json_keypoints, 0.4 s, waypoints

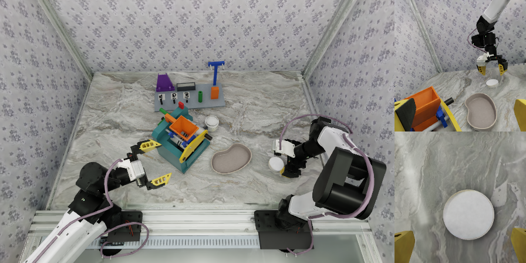R 213 -337 59, 6 34 -94, 98 -22 -1, 83. L 136 103 261, 35 -93 8, -89 -36 -28, 85. Camera -112 -3 855, 50 1 -86, 0 -100 -1
{"right": {"points": [205.3, -378.1, 171.2, 162.4, -325.9, 59.3, 263.3, -348.6, 57.9]}, "left": {"points": [94.3, 215.0, 251.5, 89.4, 84.1, 246.1, 183.3, 121.8, 275.4]}}

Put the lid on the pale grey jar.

{"right": {"points": [209.3, -383.9, 172.1, 168.8, -331.4, 59.4, 269.5, -356.1, 59.4]}, "left": {"points": [94.2, 214.9, 251.3, 89.6, 83.9, 246.0, 183.9, 122.3, 275.4]}}
